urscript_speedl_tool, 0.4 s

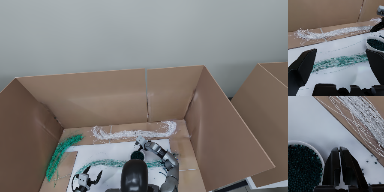R -48 1024 419, -47 79 40, 64 -1 77, 2. L -328 910 217, 31 26 91, 95 -4 -31, 82. Camera 1089, -2 73 68, 100 2 0

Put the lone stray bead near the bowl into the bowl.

speedl(in_tool([-0.061, -0.100, -0.050, 0.03, 0.02, 0.00]), a=5) # right
rq_move(255) # right
speedl(in_tool([0.000, 0.000, 0.000, 0.00, 0.00, 0.00]), a=5) # left
rq_move(0) # left
